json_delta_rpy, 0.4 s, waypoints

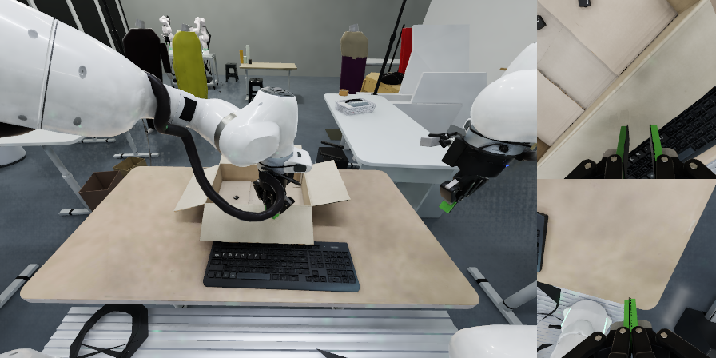R 314 -474 214, 0 0 -100, 34 -94 0, 0. L 373 -39 123, 4 -1 -100, -68 -73 -2, 25. Camera -53 -23 574, 79 -1 -61, 0 -100 2

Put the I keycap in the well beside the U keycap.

{"right": {"position": {"x": 0.0, "y": 0.2, "z": -0.1}, "rotation": {"roll": 0.1, "pitch": 0.0, "yaw": 0.0}}, "left": {"position": {"x": 40.2, "y": -12.5, "z": 21.3}, "rotation": {"roll": -0.1, "pitch": 1.0, "yaw": 21.5}}}
